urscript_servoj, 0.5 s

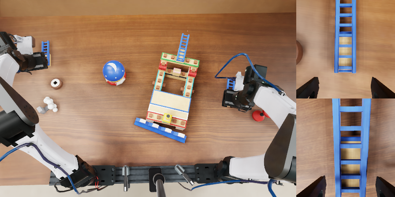R joints -15 94 47 -32 -1 -3, 280 -327 25, 17 -4 -98, -22 -98 0, 56. L joints 30 124 91 -29 10 20, 463 487 65, 49 7 -87, 14 -99 0, 55. Camera 61 29 780, 30 -1 -95, -2 -100 0
servoj([-0.2682, 1.6430, 0.8121, -0.5634, -0.0160, -0.0489]) # right
rq_move(101) # right
servoj([0.5317, 2.1630, 1.5943, -0.5087, 0.1716, 0.3453]) # left
rq_move(103) # left

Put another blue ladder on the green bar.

servoj([-0.2676, 1.6458, 0.8121, -0.5633, -0.0155, -0.0489]) # right
rq_move(255) # right
rq_move(102) # left
